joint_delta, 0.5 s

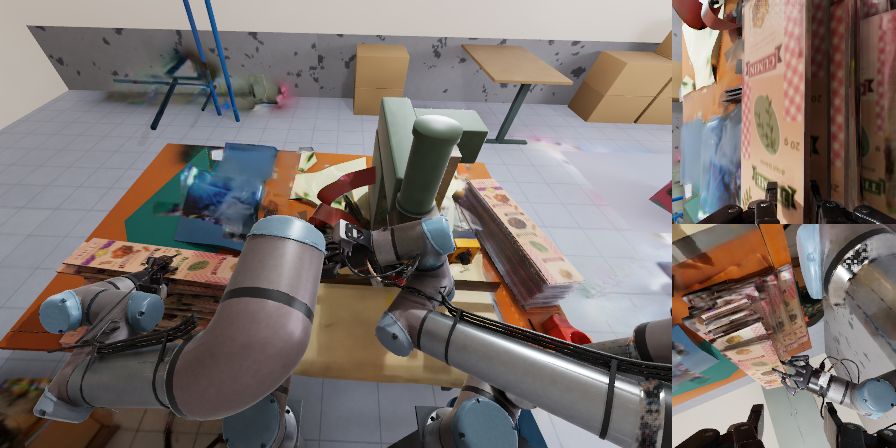R joints -37 -74 -132 -4 120 7, 288 148 384, 5 90 -42, -92 21 34, 51. L joints -4 -80 -131 -61 44 4, 350 569 203, 73 -7 -68, -68 8 -73, 27. Camera -87 72 920, 68 1 -73, 4 -100 2

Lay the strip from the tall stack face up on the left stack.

R500500500500500500501 L541518501438503559499
